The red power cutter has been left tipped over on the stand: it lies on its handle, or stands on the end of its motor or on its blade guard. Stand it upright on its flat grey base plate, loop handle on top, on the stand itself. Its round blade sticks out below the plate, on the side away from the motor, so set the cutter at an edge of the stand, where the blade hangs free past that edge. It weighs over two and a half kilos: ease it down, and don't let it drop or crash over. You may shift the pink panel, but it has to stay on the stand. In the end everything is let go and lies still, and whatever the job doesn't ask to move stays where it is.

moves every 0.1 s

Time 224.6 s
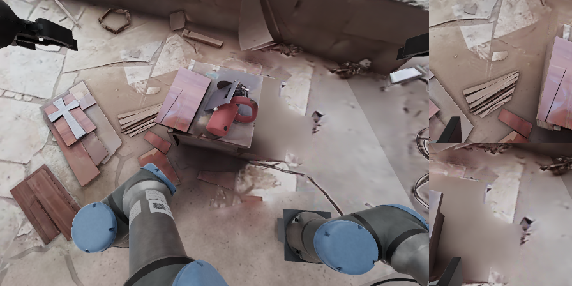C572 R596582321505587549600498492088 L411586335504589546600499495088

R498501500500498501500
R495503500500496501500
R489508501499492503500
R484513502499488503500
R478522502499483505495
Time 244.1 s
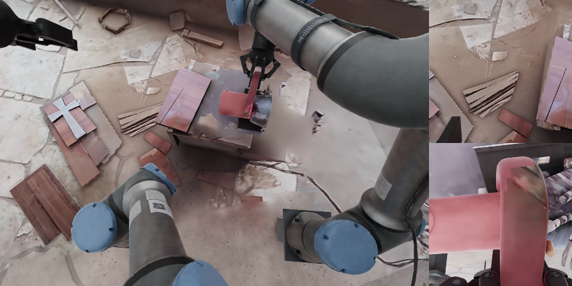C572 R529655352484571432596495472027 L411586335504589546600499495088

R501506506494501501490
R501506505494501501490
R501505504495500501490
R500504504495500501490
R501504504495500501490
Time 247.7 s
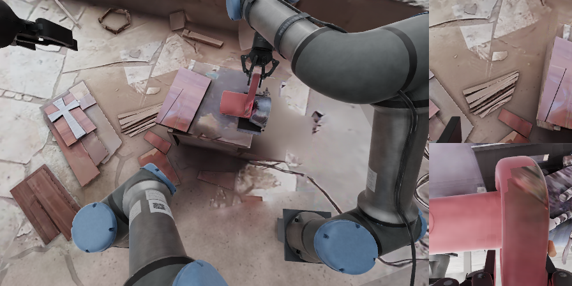C572 R530661357481555419596494473041 L411586335504589546600499495088

R500500501500500500522
R500500501500500500510
hold
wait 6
R501497503
R502495507
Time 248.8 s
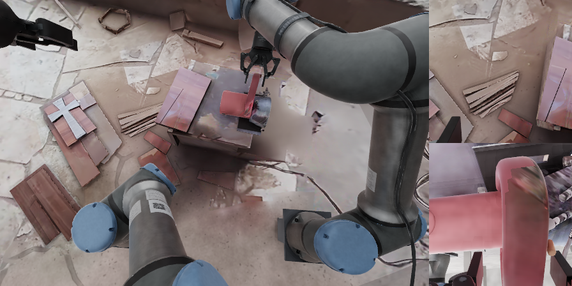C572 R531660358481555419596494473057 L411586335504589546600499495088

R504488516
R505483523
R506472529
R507466530
R505459522500500500526
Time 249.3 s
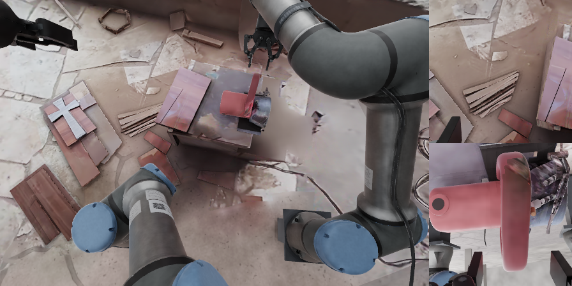C572 R533649369481555419596494473058 L411586335504589546600499495088

R503457514500500500526
R501464504500500500530
R501473502500500500517
R500487499500500500505
R500493500
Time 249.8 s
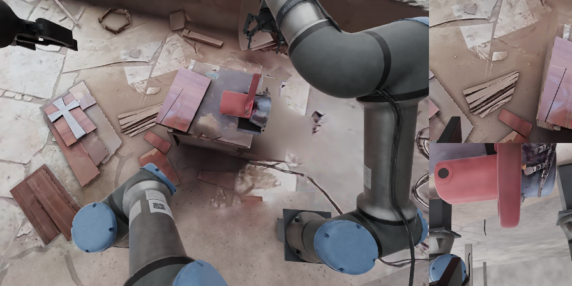C572 R534637371481555419596494473088 L411586335504589546600499495088

hold
hold
hold
hold
hold
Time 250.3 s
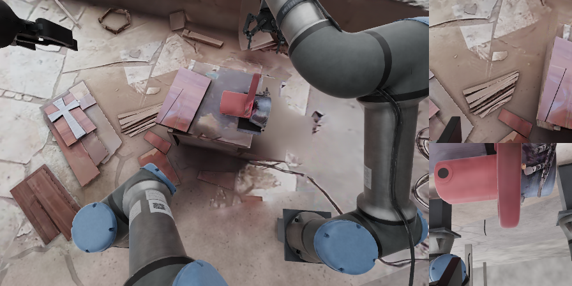C572 R534637371481555419596494473088 L411586335504589546600499495088

hold
hold
hold
hold
hold
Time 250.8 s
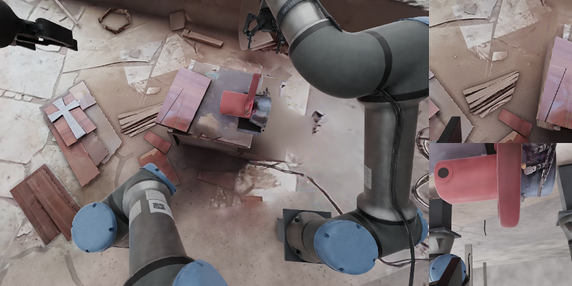C572 R534637371481555419596494473088 L411586335504589546600499495088

hold
hold
hold
hold
hold
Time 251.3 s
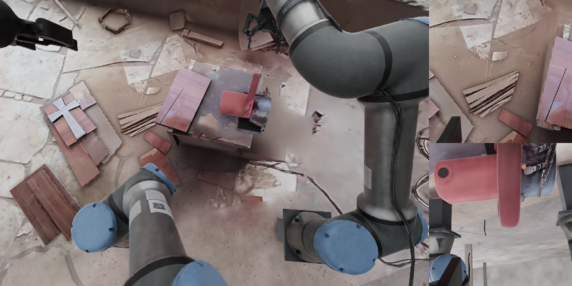C572 R534637371481555419596494473088 L411586335504589546600499495088

done
